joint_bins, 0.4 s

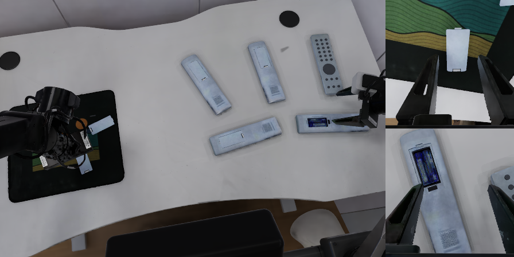R joints -31 125 -72 35 43 -98, 344 -403 53, 27 58 -77, 91 -42 0, 69. L joints -17 117 -63 24 5 -32, 327 242 46, 11 3 -99, 27 -96 0, 41. Camera 102 -1 778, 32 -5 -95, -15 -99 0

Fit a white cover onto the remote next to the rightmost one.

114 156 70 206 119 53 193 128 128 128 128 128 128 112
